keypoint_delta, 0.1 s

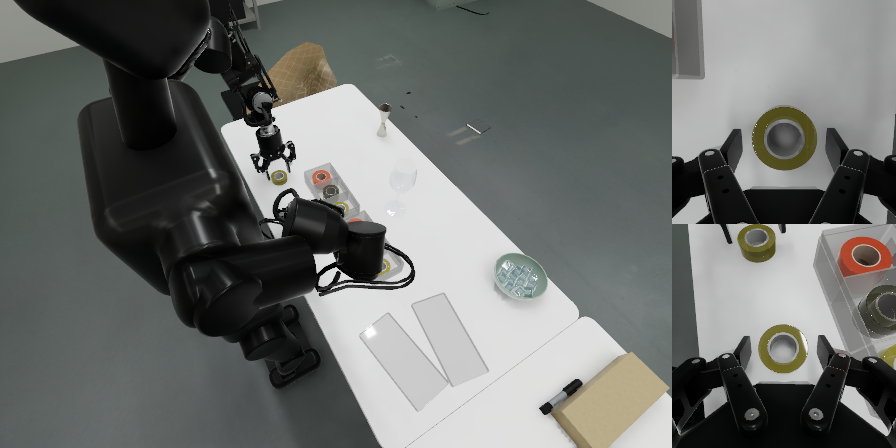R -115 813 623, -15 74 65, 97 0 23, 70. L -190 818 772, 9 98 -16, -88 0 -47, 70. Camera 846, 0 82 57, 100 0 0

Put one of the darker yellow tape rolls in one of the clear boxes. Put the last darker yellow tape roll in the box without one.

R500511500504500500495500498 L499510500504500502495500498
